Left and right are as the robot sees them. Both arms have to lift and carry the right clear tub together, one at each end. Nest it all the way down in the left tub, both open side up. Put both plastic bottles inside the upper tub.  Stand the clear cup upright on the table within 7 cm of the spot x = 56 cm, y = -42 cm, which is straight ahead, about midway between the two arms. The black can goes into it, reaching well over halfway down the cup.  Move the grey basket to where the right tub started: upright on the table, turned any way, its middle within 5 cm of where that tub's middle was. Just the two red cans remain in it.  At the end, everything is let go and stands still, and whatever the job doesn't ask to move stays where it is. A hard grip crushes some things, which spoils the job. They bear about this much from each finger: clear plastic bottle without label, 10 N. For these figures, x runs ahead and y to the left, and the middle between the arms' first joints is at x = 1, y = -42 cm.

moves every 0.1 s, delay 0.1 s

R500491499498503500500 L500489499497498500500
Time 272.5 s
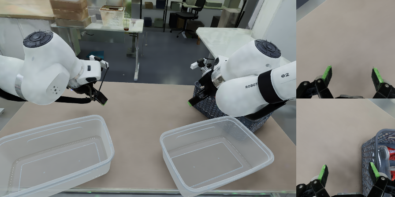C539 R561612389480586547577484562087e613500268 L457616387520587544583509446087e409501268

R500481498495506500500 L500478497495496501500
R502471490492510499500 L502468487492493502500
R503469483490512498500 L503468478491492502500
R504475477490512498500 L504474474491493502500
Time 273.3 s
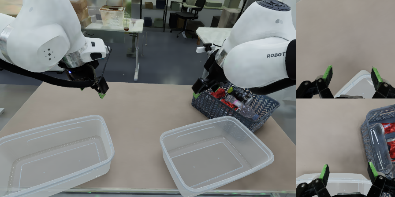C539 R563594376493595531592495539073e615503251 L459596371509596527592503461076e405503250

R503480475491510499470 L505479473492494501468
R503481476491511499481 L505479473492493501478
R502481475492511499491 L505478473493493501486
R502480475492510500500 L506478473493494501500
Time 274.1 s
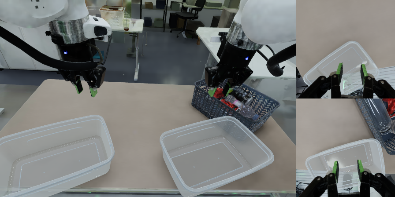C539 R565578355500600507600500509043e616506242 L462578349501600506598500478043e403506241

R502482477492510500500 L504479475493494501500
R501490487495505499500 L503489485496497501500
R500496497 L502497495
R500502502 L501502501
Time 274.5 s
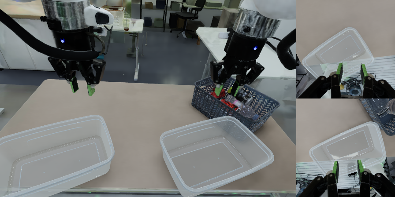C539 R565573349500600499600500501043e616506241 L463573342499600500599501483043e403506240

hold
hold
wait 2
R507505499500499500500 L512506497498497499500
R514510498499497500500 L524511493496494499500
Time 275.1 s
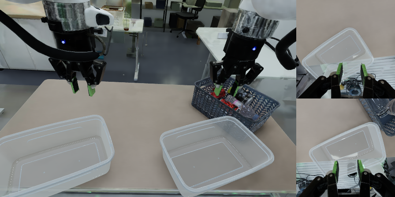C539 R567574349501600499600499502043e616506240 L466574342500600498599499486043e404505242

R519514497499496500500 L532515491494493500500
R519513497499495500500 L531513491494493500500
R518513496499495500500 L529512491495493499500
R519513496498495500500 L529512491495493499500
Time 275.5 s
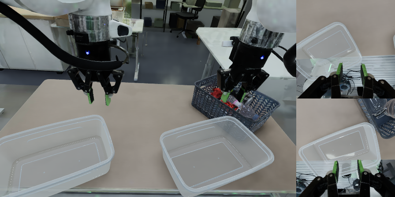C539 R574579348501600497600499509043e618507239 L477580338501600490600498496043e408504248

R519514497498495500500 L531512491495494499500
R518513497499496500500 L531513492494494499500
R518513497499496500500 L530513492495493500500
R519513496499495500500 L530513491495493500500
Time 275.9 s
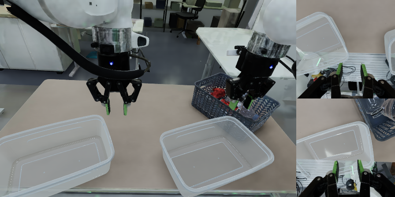C539 R582585346502600495599499515043e619508237 L489585334504598483600498506043e411502255

R519514497498495500500 L530512490495493499500
R519514497499495500500 L530512491495493499500
R519513497499495500500 L530513492495493499500
R519513496499496500500 L531513491495494499500
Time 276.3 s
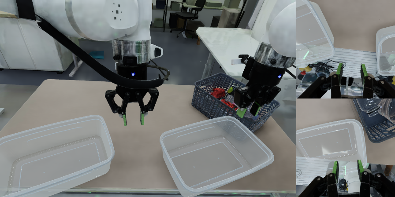C539 R590591345503600493597499523043e620508236 L502591330507597476599497517043e416501263

R519514496498496500500 L530513491494494499500
R518514497498495500500 L529512491495493500500
R511507499 L518507495497496500500
R509506499500498500500 L516506496498497500500
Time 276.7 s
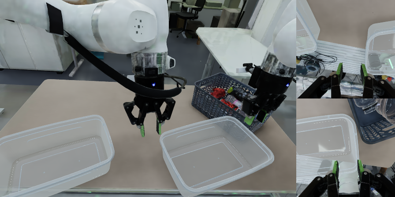C539 R597596343503599490596500528043e621509235 L513596326509595469597499525043e420502271

R510506498500497500500 L516506495497496499500
R512509497499497500500 L519509494497496499500
R507505499 L511506497498498500500
R505503500 L508502498499498500500
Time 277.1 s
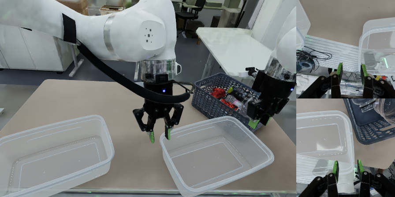C539 R600599342504599490595499532043e622509234 L519599324512593466595499530043e422502275

R505504500500499500500 L509502497498498500500
R506505499 L510504496
R504503499499499500500 L508504498499499500500
R504502499 L507502498499498500500
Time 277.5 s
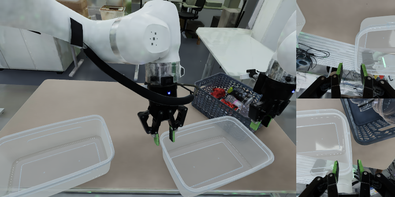C539 R602600342505599489594499533043e622509234 L522600323513593464595500532043e424503278

R504502499499499501500 L506502497
R504503499 L507503497499499500500
R504503500500499500500 L506503498499498500500
R502502500 L504501499
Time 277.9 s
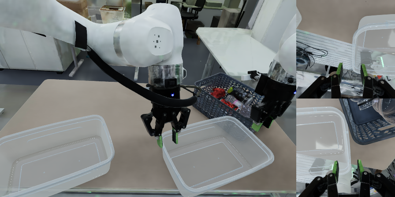C539 R604601342504599489594500534043e622509234 L525601322513592463594500535043e424503279

hold
hold
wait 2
R500509500 L500509499
R500518499 L500519500
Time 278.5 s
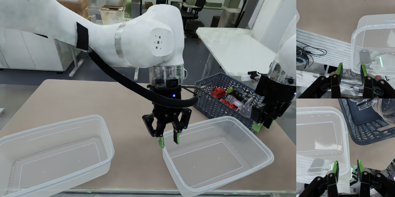C539 R604602342504599489594500535043e622509235 L525602322513592463594500535043e425503280

R501524500 L501525501
R501520501 L501521502500501500500
R501514501 L501514501
R501509500 L501508501
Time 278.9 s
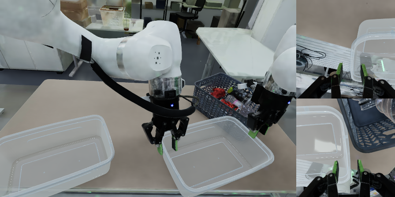C539 R604610342504599489594500535043e622508236 L525610322513592463594501535043e426504283

R501508500 L500508501
R501508501 L500509501
R501508501 L500510501
R501508501 L500509501
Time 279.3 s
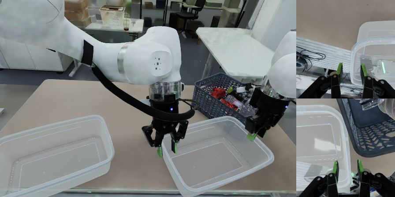C539 R604614341504599489594500535043e621508237 L525613322513592463594501535043e427504284

R501507501 L500507501
R501508501 L500508501
R501505501500501500460 L501506501501501500460
R501502500500501500460 L500504501501501500460
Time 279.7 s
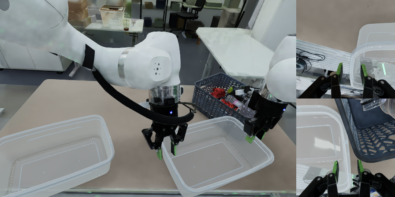C539 R604616341504599489594500534039e621507238 L525616322513592463594500534041e427505285

R500500500500501500461 L500500501501501500460
R500500500500500500471 L500500501500500500469
R500500500500500500481 L500500501500500500478
R500500500500500500488 L499500501500500500487
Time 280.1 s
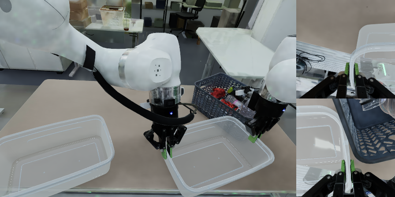C539 R604616341504599489594500534012e621507238 L525616322513592463594500534012e428505285

R500500500500500500488 L499501501500500500488
R500500500500500500488 L499501501500500500488
R496491497 L495491498500500500488
R492481495 L491482495
R489467494 L488467494
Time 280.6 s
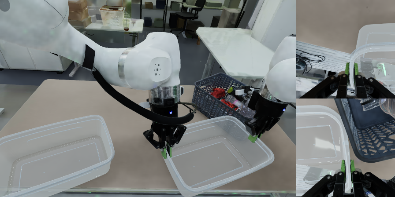C539 R603613341504599489594500534012e622508237 L524613322513592463594500534012e426504282

R490461496 L489462495
R490460500 L489460499
R489461502 L488461501
R483464502 L482464500
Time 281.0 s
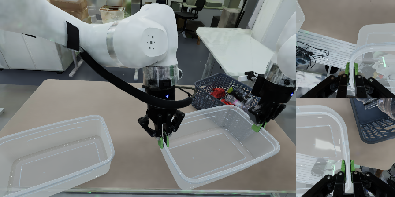C539 R598597341504599490594500534012e623510233 L519597322513592464594500534012e421502273

R479467501 L478466499
R474473501 L473473498
R472478502 L472478498
R469485501499499499490 L469485496499499500490
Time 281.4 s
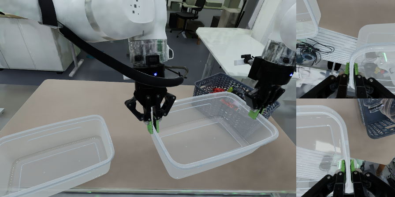C539 R588585341504599489594500534012e622509235 L509585322513592464594500534012e416501265

R467488501 L467488495
R467492500 L466493495
R467495500499499500490 L467495496500499500490
R467498501 L467499496
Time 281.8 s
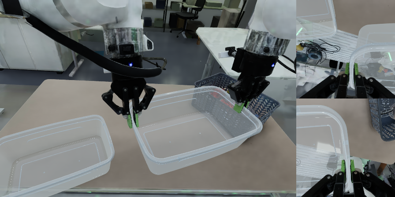C539 R574582342504599489593500536012e621506241 L496582322514592463594500535012e411502256

R467499501 L467500496
R467500500 L466500496500499500490
R467500500500499500490 L467500496
R467500501 L466500496
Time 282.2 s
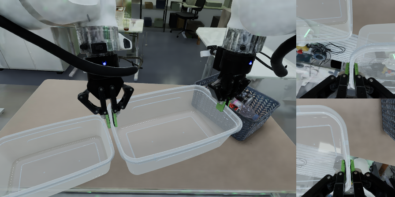C539 R560582342504599489593500537012e618504247 L482582321515592464593500537012e407504248

R467500501 L466500496
R467500501 L467500496500499500490
R467499501500499499490 L467500495
R466499501 L467500495
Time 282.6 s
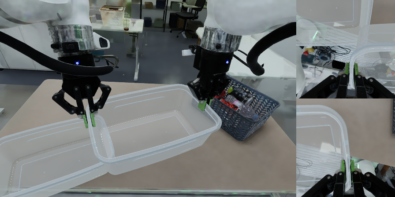C539 R547582342504599489593500538012e614502254 L468582320516592464592499538012e404506241

R466500501 L466500496
R467500501500499500490 L467499496500499501490
R467500501 L467500496
R467500500 L467500496
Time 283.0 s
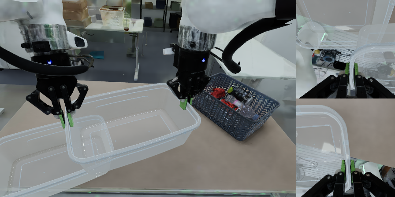C539 R533582343504599489592500539012e610501262 L455582319516592464592500539012e401509235

R467500501 L466500497
R467500502500499499490 L467500496500499500490
R467499501 L467500496
R467500501 L467500495
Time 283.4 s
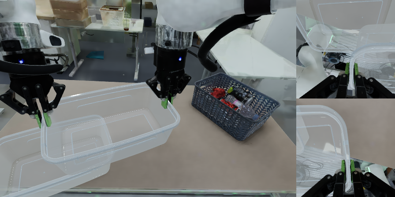C539 R518582343505599489592500540012e604501271 L441582319516592465591499541012e400511230

R467500500500499500490 L467500496500500501490
R467500501 L468499496500499501490
R467500501 L467500496
R467499501 L467500496
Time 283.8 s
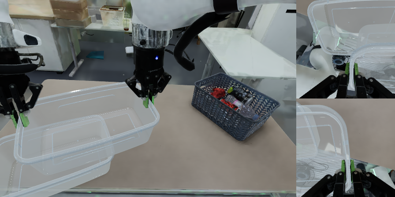C539 R505583343504599489591501541012e598502281 L427582318516592465591500541012e399513227

R467499500499499499490 L467501495499499500490
R468500498 L468502493
R469501496 L469503492
R482501497 L481502495
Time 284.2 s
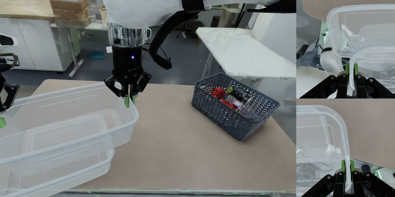C539 R491584343505599489591501542012e592505290 L414583317517592464590500543012e399515224

R486501497 L485502494
R486502496 L485502493
R482503494 L482503491
R487502496 L487502493
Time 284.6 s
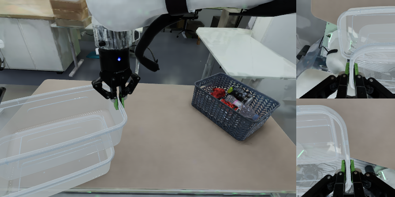C539 R484585341505599489591501542012e588507294 L407584314517592465590500543012e400516222

R492501497 L492502495
R493501497 L492502495
R493501497 L492502494
R493501498 L493501495
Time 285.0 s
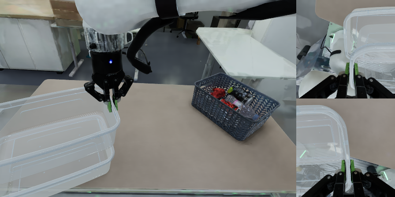C539 R481585339505599489591500542012e586509296 L404585313517592465590500543012e400517221

R494501498 L493501495
R493501497 L493502495
R495501498 L494501496
R497500499 L497500497
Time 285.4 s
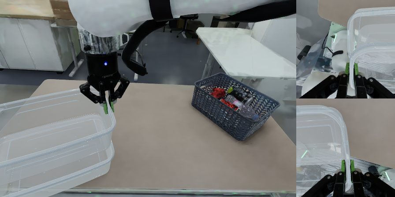C539 R479586338505599489591500542012e585510297 L402586312517592465591500543012e400518220

L499500498
hold
hold
hold
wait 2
